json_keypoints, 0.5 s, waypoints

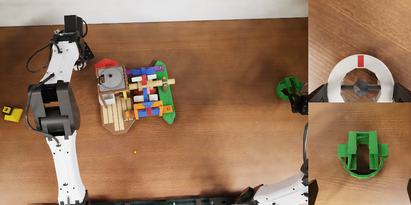R 355 -508 95, 70 3 -71, 3 -100 -1, 91. L 559 308 50, 33 24 -91, 50 -86 -5, 67. Camera 19 32 914, 37 -2 -93, -4 -100 0
{"right": {"points": [271.0, -511.2, 180.5, 353.5, -452.5, 95.6, 356.4, -563.2, 94.1]}, "left": {"points": [519.8, 278.4, 159.9, 580.8, 270.0, 48.0, 537.0, 345.1, 52.4]}}

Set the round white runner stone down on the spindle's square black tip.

{"right": {"points": [271.0, -511.2, 180.5, 353.5, -452.1, 95.6, 356.4, -563.5, 94.1]}, "left": {"points": [497.8, 246.5, 265.8, 560.0, 241.7, 160.7, 545.6, 286.0, 160.5]}}
